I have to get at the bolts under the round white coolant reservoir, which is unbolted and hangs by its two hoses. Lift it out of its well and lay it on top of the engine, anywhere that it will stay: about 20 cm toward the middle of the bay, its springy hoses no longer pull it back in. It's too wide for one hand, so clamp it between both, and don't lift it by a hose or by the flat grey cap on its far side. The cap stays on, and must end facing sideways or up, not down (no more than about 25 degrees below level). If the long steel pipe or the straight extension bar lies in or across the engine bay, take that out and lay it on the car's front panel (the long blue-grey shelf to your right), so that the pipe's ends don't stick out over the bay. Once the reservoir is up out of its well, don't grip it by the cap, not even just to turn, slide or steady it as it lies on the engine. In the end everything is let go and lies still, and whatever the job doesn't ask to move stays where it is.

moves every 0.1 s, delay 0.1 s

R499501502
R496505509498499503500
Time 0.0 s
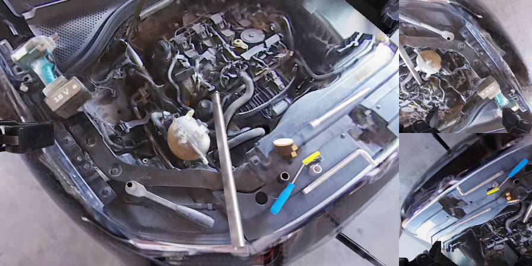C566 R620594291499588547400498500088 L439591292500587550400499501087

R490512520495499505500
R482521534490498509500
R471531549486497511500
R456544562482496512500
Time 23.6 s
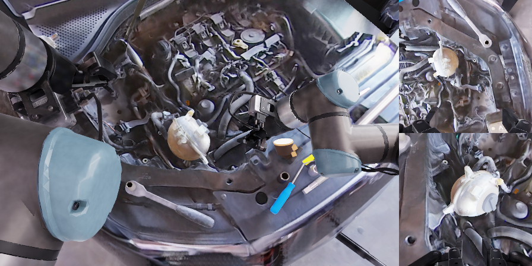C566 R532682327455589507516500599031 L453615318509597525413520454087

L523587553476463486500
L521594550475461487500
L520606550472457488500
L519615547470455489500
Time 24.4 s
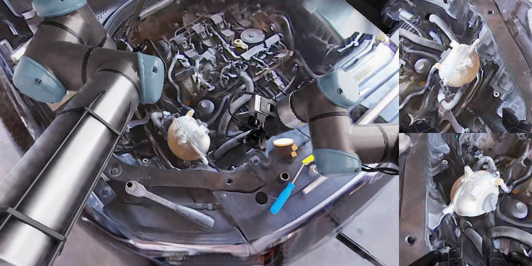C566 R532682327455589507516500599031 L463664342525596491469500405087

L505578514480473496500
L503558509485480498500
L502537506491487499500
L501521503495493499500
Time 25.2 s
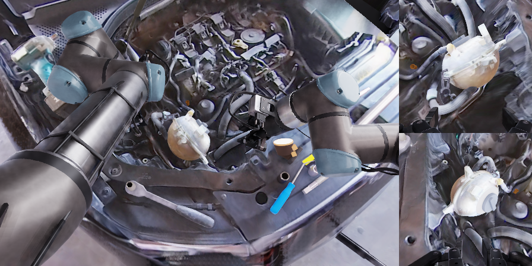C566 R532682327455589507516500599031 L465687346533592480496480402087

hold
hold
R497505501 L501505499500500500483
R495511501 L502509498500500500483
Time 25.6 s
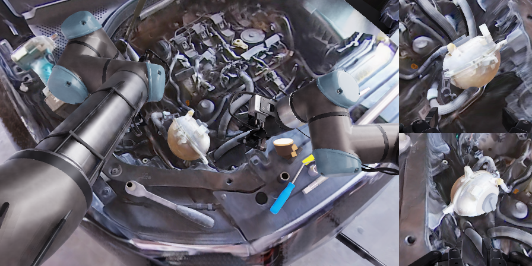C566 R532682327455589507516500599031 L465688346533592481497480402087

R492516502 L504513497500500500483
R490520502 L505515496
R489522501 L507516496
R489523501 L507517495
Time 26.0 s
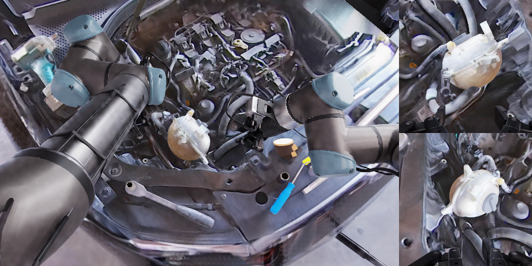C566 R530685328455589507516500599031 L465690346533592481497480402070

R489524501 L507517495
R489524501 L507517495
R491519501 L506513497
R491519501 L506513497
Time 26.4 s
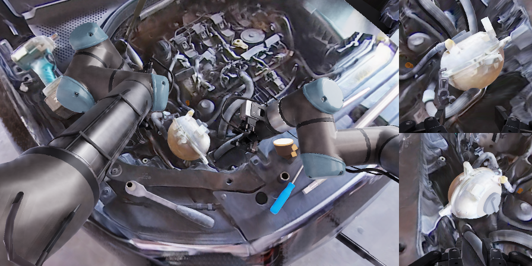C566 R528690328455589507516500599031 L467695345533592481497480402070

R491519501 L506513497
R490520501 L506515496
R490521501 L507516496
R489522501 L507517496
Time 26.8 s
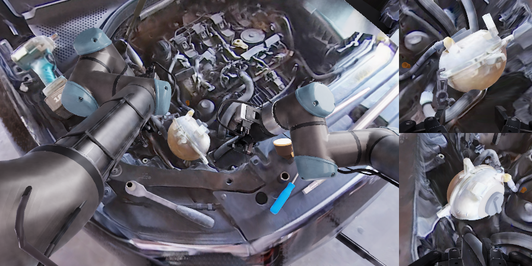C566 R526694329455589507516500599031 L468698344533592481497480402070

R489523502 L507517496
R489523502 L507517496
R489522502 L507516496
R489522501 L507516496
